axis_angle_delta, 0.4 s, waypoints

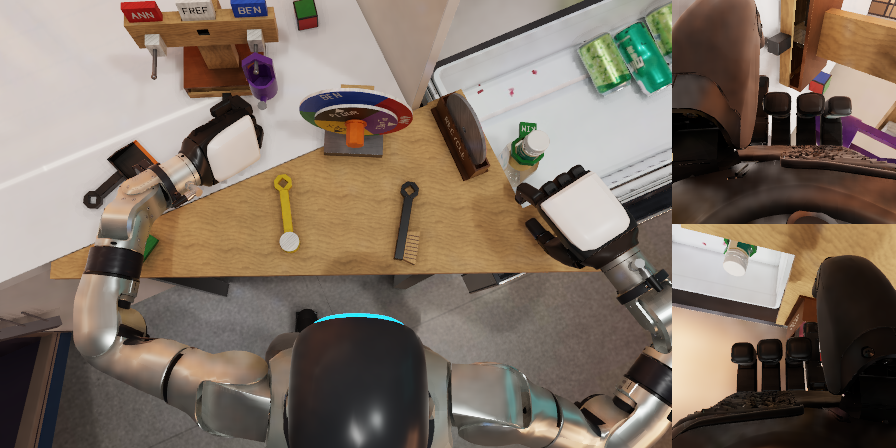R 243 -257 77, 16 57 -81, 73 48 49, 30, tips -64 77 186, -70 126 191, -56 85 122, -74 95 116, -93 101 109. L 405 200 15, 64 2 -77, -10 99 -6, 29, tips -25 -71 195, -26 -122 201, -29 -83 134, -49 -87 131, -70 -93 128. Camera 81 27 878, 18 0 -98, -1 -100 0

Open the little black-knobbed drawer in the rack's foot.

right position: 0.0 0.0 0.0; rotation: -0.94 -0.01 -0.35 0.1; gripper: 3.6; thumb: 0.0 0.1 0.0; index: 0.0 -0.1 0.0
left position: 2.5 0.4 0.0; rotation: -0.72 -0.06 0.69 0.8; gripper: 3.0; thumb: 0.0 -0.1 0.0; index: 0.0 0.0 0.0
